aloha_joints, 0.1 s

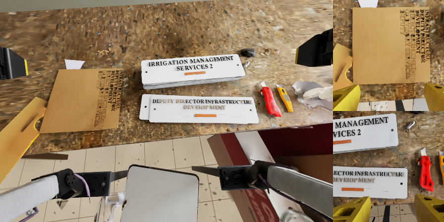R joints -12 76 98 -82 -7 -11, 277 -350 318, 50 2 -86, 1 -100 -2, 43. L joints 13 78 97 -83 5 11, 275 360 304, 44 1 -90, 2 -100 -1, 67. Camera 60 -2 557, 37 -2 -93, -4 -100 1
[0.233, 1.360, 1.695, -1.455, 0.090, 0.197, 0.71, -0.218, 1.328, 1.702, -1.430, -0.127, -0.191, 0.46]

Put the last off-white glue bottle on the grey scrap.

[0.233, 1.360, 1.695, -1.455, 0.090, 0.197, 0.72, -0.212, 1.357, 1.701, -1.460, -0.124, -0.206, 0.46]
